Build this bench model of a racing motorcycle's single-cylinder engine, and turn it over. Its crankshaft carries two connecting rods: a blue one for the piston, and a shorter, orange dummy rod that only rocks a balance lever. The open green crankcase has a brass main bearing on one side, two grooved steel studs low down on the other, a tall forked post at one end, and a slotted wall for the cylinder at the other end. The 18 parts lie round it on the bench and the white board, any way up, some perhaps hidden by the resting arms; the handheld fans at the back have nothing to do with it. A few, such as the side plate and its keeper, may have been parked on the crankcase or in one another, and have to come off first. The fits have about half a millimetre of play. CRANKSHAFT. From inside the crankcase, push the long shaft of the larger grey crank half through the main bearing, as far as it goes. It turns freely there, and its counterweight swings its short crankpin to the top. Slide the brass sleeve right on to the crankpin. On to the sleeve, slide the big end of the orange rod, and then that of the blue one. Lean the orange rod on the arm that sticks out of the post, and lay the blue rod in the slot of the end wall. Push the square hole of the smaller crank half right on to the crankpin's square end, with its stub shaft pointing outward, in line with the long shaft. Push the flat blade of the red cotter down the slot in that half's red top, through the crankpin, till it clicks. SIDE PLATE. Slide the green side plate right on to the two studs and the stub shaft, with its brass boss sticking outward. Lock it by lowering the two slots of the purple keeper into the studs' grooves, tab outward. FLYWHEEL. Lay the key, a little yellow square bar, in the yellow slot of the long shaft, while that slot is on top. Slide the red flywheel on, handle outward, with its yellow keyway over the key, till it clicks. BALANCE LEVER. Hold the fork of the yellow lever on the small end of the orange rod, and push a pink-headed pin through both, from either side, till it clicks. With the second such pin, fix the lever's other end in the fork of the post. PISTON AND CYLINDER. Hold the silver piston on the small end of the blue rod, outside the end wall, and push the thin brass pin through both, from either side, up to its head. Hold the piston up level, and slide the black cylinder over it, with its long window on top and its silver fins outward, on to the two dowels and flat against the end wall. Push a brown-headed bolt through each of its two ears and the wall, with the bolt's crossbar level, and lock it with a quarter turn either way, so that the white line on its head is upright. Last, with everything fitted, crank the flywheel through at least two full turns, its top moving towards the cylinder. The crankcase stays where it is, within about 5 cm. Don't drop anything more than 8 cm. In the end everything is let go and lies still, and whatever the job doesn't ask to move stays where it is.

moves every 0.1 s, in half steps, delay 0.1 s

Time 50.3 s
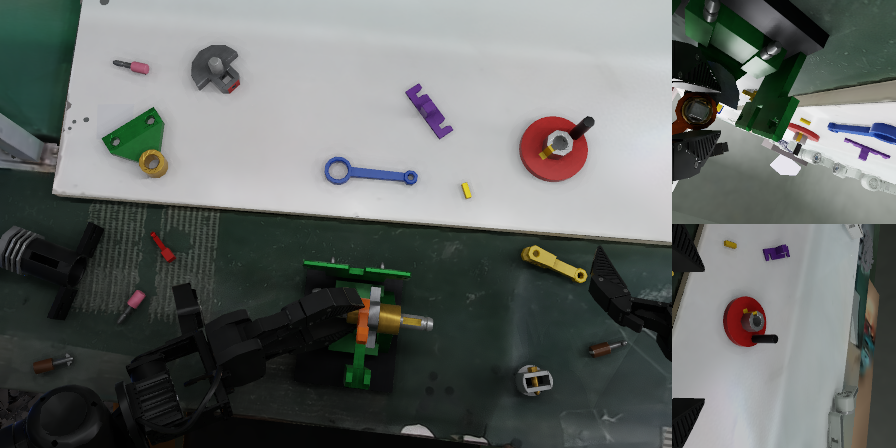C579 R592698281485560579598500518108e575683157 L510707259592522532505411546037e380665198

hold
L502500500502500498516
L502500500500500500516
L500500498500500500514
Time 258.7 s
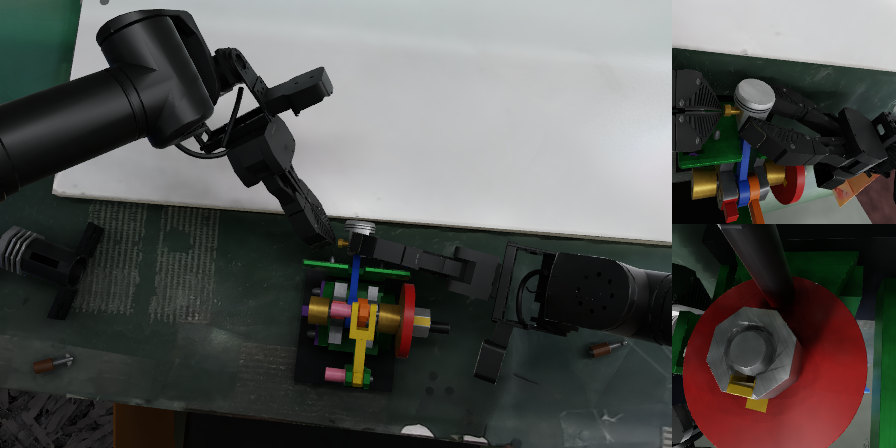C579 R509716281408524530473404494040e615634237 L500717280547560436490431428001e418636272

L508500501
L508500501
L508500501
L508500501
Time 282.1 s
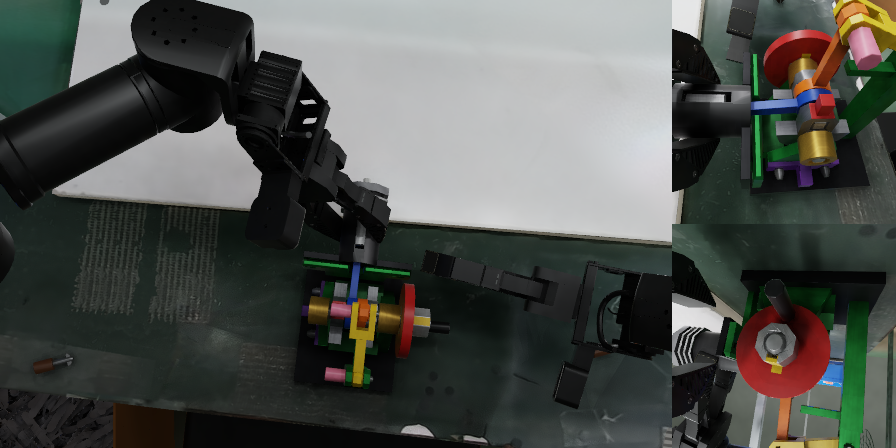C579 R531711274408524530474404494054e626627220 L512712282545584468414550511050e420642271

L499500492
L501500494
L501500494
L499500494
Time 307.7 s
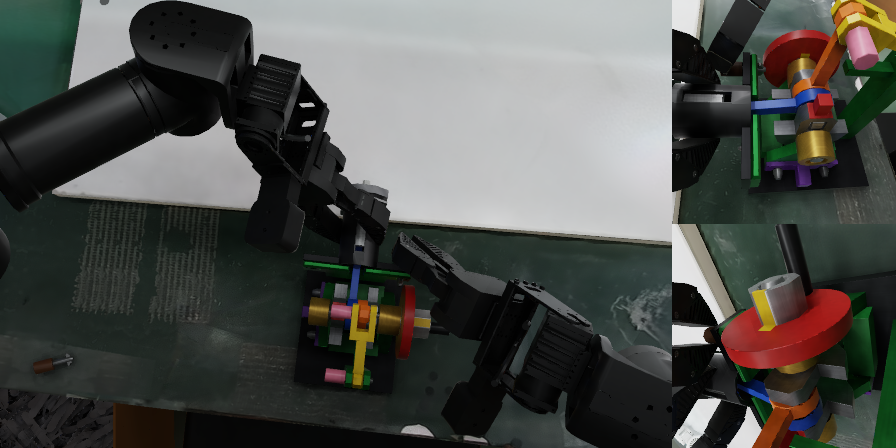C579 R525709280461574555415448511017e628635211 L512712282545584468414550511050e419642271

R498500498497500492490
hold
hold
hold
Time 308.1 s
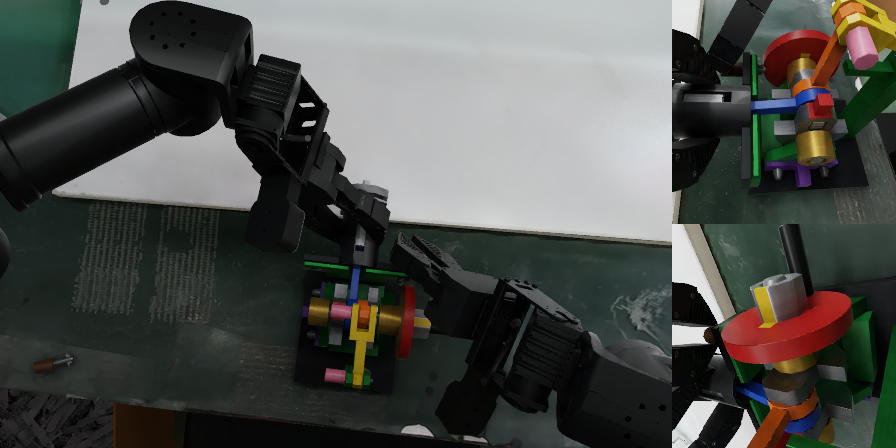C579 R525709280465576554413452511017e627636213 L512712282545584468414550511050e419642271

hold
R498500498500500500516 L500500498500498500516
R498500498500500500516 L500500498500498500516
R498500500500500500514 L500500498500500500514
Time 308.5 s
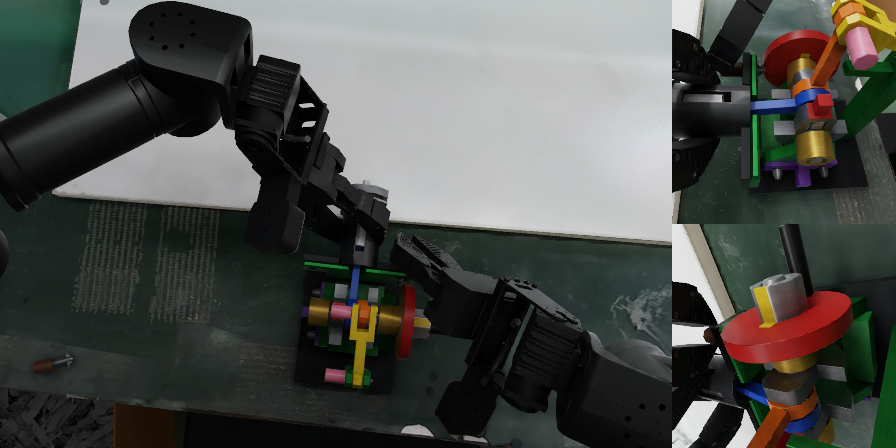C579 R524710279465577554413452511021e627636213 L512712281545583468414550511054e419643271

R500496504502500502507 L499504506500498500506
R503496506 L498502504
R502498504
R500500502
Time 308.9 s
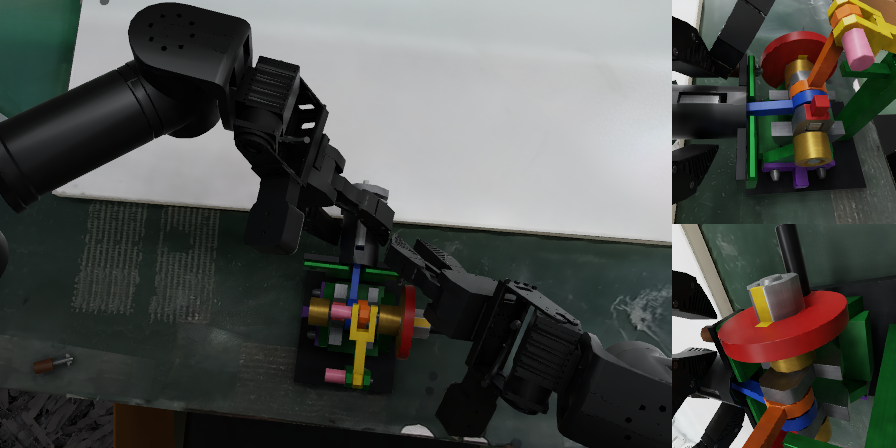C579 R524710279465576554413452511031e627636213 L512712281545583468415551511064e419643271

hold
R504492496 L494492505
R507484491 L491484507
R510474485 L487474509
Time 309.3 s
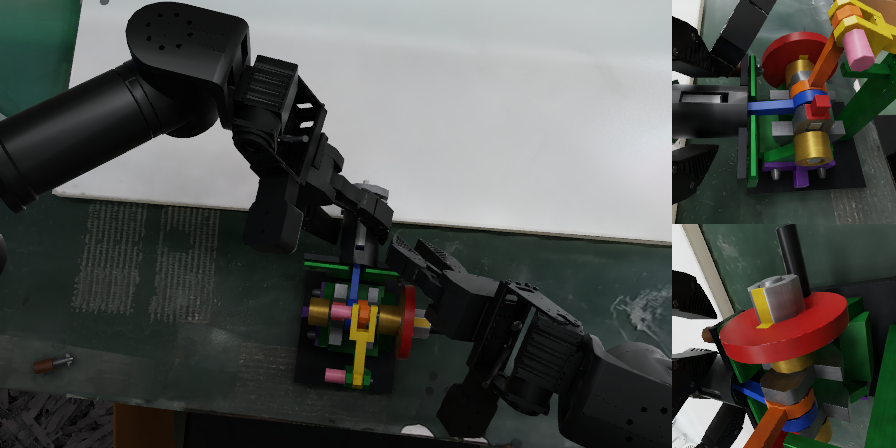C579 R525709278465576554413452511031e627636212 L511711281545583468414551510064e418642271

R512470483 L483470512
R514466480 L479462514
R516466480 L476458517
R531460485 L471460509501488506471
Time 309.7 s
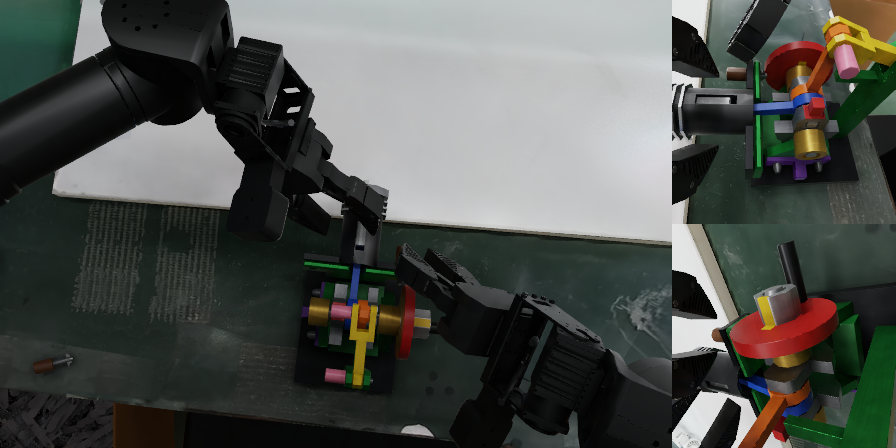C579 R527704274465576554413452511031e630631206 L508704284545583468414551510064e415639271

R545454489 L468464497501478512471
R558452500 L466468486499474512477
R563454507 L470470481499474512492e440488470
R555462508 L474480485499480510500e457494476
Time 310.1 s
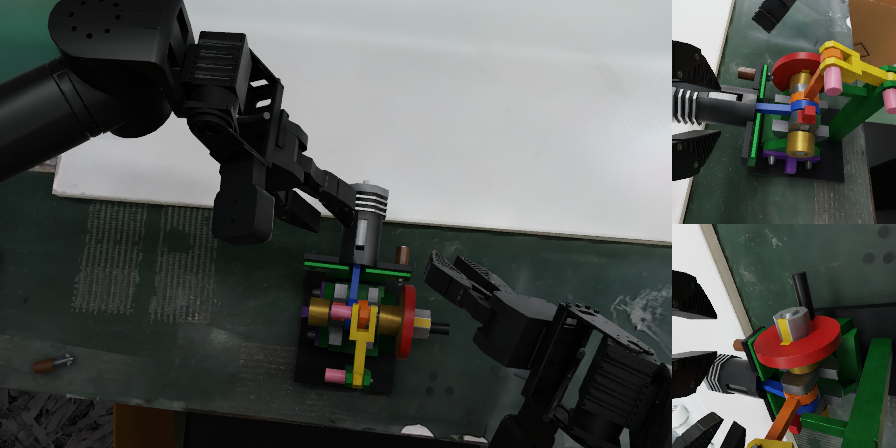C579 R536696272464577553413452511031e633623195 L501698284544586475410544495036e405634267

R531478509 L472478481499478510500
R511492507 L458476480500470514500
L447476474502468516500
L442480468500468516500
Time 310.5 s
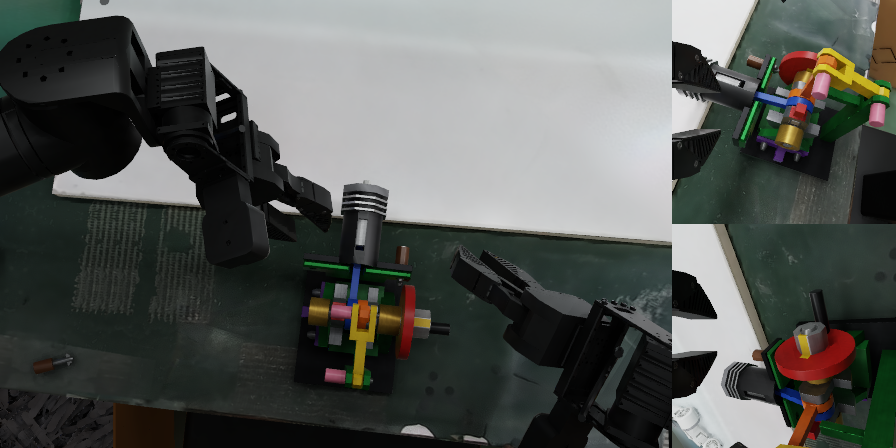C579 R541693272465576554413452511031e633619188 L494694281540590483409536477036e394631260

L438484464500468516500
L434486465500468514500
L459492474499482508500
L457494476499482510500e472502463
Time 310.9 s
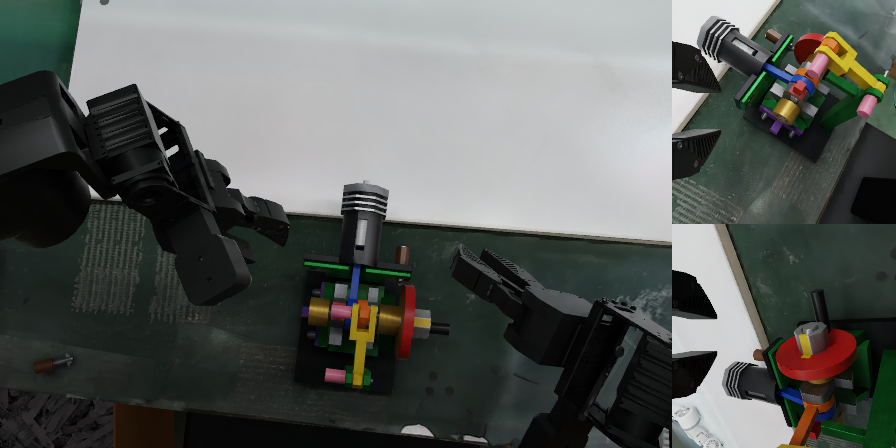C579 R541692273465576554413452511031e633619188 L482691276533594491414526457036e383628250

L443494474499474512500e465500452
L455494477501480508500
L455496475499482510500
L441498472499476512500
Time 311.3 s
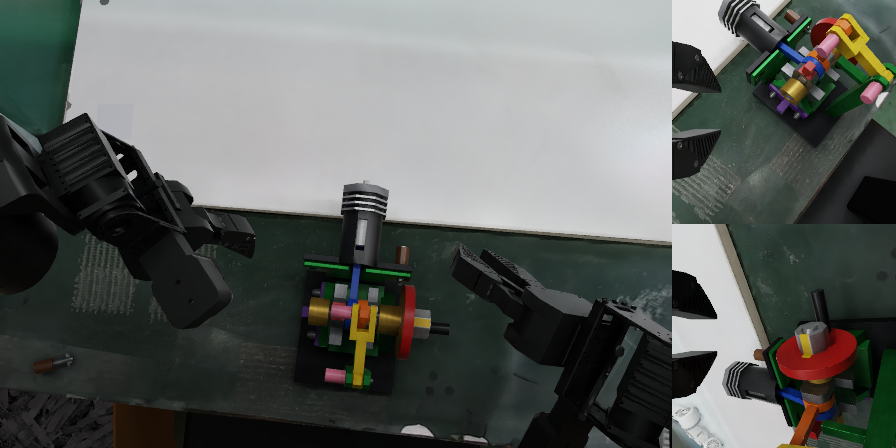C579 R541692273465576554413452511031e633619188 L472690272527596496420520444036e377627242

L447498476501478510500
L449498473499478510500
L440498470499476512500
L447498476499480510500
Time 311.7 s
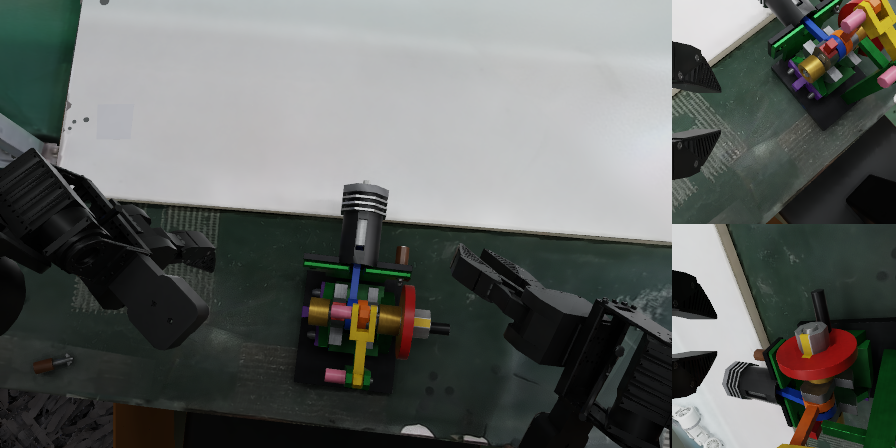C579 R541692273465576554413452511031e633619188 L461690267520598499429514431036e372625232

L447500476499478510500
L439502472501474512500
L447502474501478510500
L449504471499480510500
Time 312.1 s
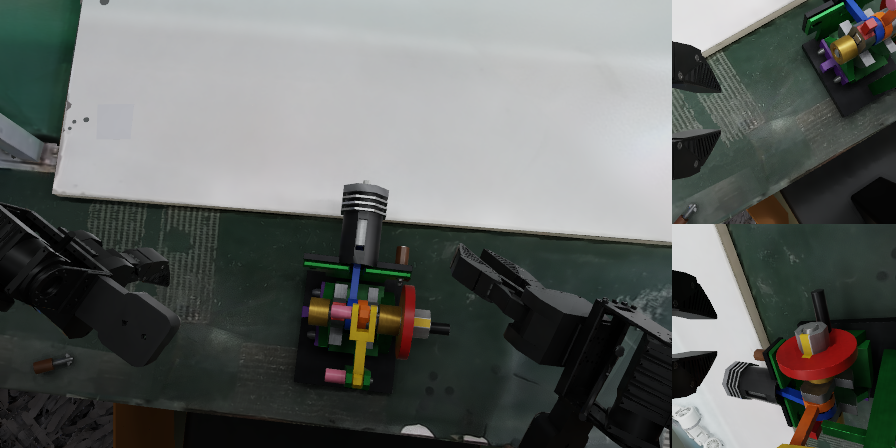C579 R541692273465576554413452511031e633619188 L449690262512599503441509420036e368623221

L438504470497474512500
L449504473497478510500
L451508473499478510500
L440512468499474512500
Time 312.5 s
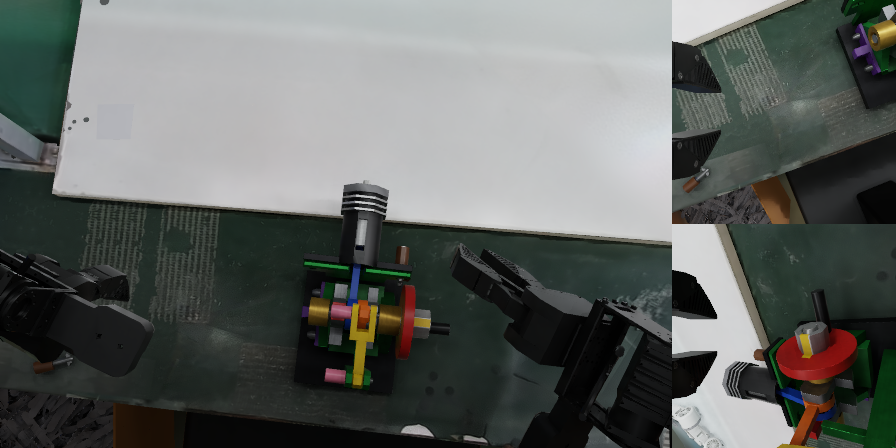C579 R541692273465576554413452511031e633619188 L438690258504600504455505411036e366622210

L453510471497478508500e497474456
L455514473497476510500e500470466
L441516474500470514500
L461514476497482508500
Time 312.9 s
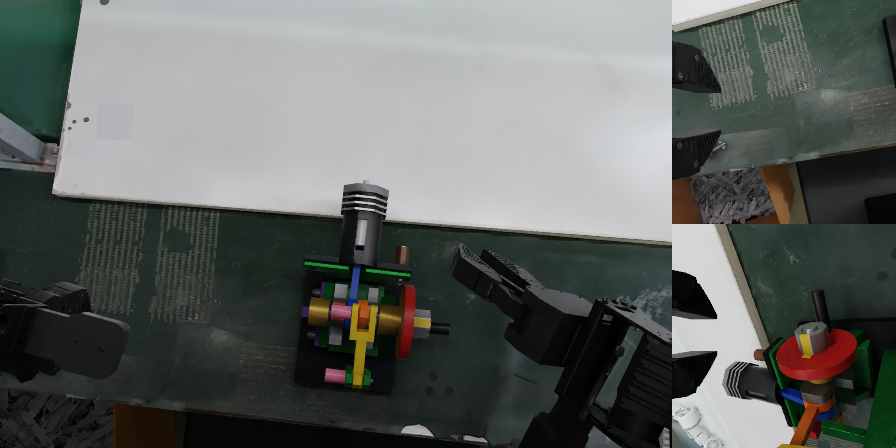C579 R541692273465576554413452511031e633619188 L427692253495600504472502404036e366618201

L463518478497480510500
L451526477500470514500
L450540467498464516500
L458546466498464514500
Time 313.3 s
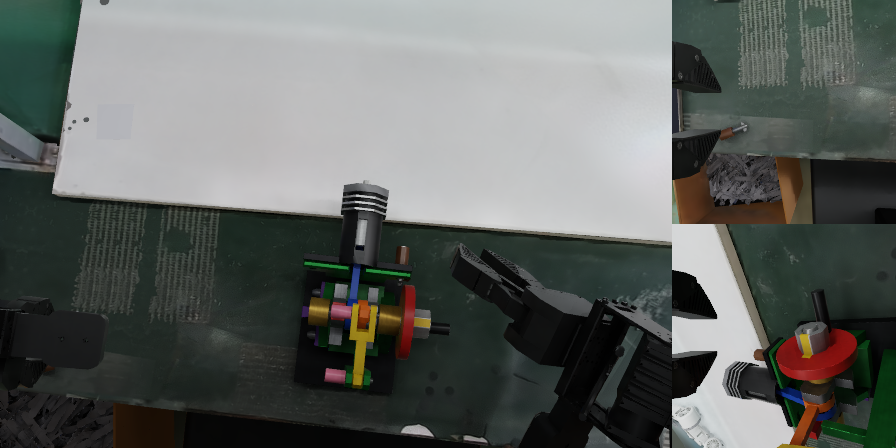C579 R541692273465576554413452511031e633619188 L416696250485599502490500401036e366619198

L470556463495466513500e498524538
L472554467495470513500
L481540474493480509500
L486534479492488505500
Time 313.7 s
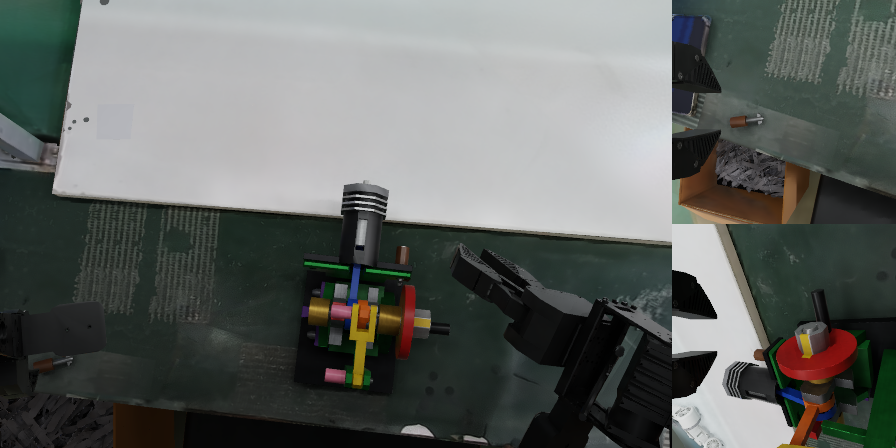C579 R541692273465576554413452511031e633619188 L410705246476597498512501401036e366624203

L485530490498490504500
L487528491498492504500
L491524493498494502500
L491520495
